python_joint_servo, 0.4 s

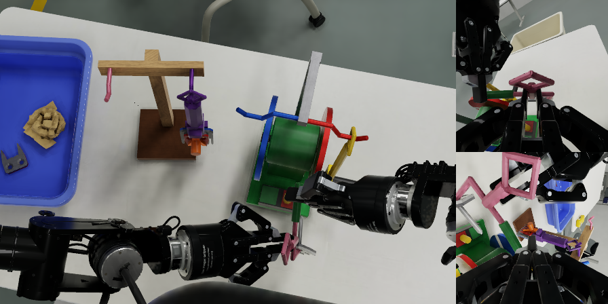R joints 69 -38 -6 90 -25 24 -4, 324 -7 259, 8 79 -60, 7 60 80, 0. L joints -37 34 -5 -113 -10 10 -7, 255 -10 229, 39 -84 -39, -86 -17 -49, 14. Camera 78 32 1034, 35 9 -93, 25 -97 0
right.servo_j([1.197, -0.665, -0.096, 1.575, -0.432, 0.415, -0.070])
right.gripper.move(0.000)
left.servo_j([-0.639, 0.600, -0.082, -1.980, -0.173, 0.175, -0.118])
left.gripper.move(0.014)

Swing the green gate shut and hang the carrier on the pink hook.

right.servo_j([1.147, -0.611, -0.113, 1.441, -0.495, 0.459, 0.009])
left.gripper.move(0.000)
